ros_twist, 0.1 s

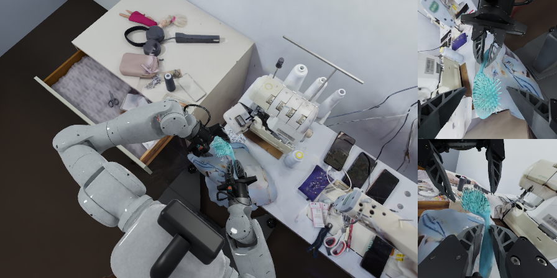R 315 35 98, 71 62 -34, 71 -59 40, 15. L 320 114 129, 23 -59 -78, -83 31 -47, 78. Camera 94 -16 1044, 24 19 -95, 62 -78 0

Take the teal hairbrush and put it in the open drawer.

right_twist: {linear: {x: 0.000, y: 0.000, z: 0.000}, angular: {x: 0.00, y: 0.00, z: 0.00}}
right_gripper: {position: 0.000}
left_twist: {linear: {x: 0.014, y: -0.013, z: -0.038}, angular: {x: 0.00, y: 0.00, z: 0.00}}
left_gripper: {position: 0.079}
